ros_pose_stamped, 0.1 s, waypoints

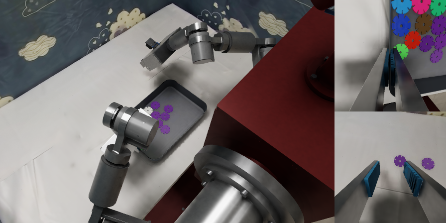R 500 -131 58, 61 8 -79, 11 -99 -1, 40. L 293 126 30, 9 -17 -98, 0 -99 17, 2. Camera 18 290 761, 35 -38 -86, -74 -68 0
right_pose: {position: {x: 0.5001, y: -0.1315, z: 0.0579}, orientation: {x: -0.944, y: -0.052, z: -0.325, w: 0.024}}
right_gripper: {position: 0.0395}
left_pose: {position: {x: 0.2926, y: 0.1264, z: 0.0300}, orientation: {x: 0.995, y: 0.005, z: 0.045, w: 0.086}}
left_gripper: {position: 0.0023}

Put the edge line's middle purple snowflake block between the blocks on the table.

right_pose: {position: {x: 0.4447, y: -0.1009, z: 0.0779}, orientation: {x: -0.951, y: 0.039, z: -0.306, w: -0.005}}
left_pose: {position: {x: 0.2921, y: 0.1267, z: 0.0305}, orientation: {x: 0.995, y: 0.005, z: 0.046, w: 0.086}}
left_gripper: {position: 0.0007}
